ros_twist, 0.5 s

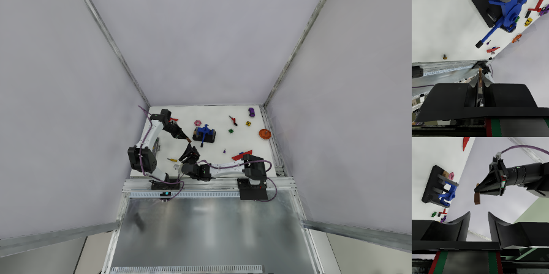R 192 108 239, 90 38 -21, 1 47 88, 45. L 277 147 212, 4 -61 -79, 60 -62 51, 5. Camera -146 2 970, 49 1 -87, -1 -100 -2

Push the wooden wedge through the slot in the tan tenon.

right_twist: {linear: {x: 0.001, y: 0.002, z: 0.000}, angular: {x: -0.06, y: -0.04, z: 0.00}}
right_gripper: {position: 0.045}
left_twist: {linear: {x: 0.000, y: 0.000, z: 0.000}, angular: {x: 0.00, y: 0.00, z: 0.00}}
left_gripper: {position: 0.000}
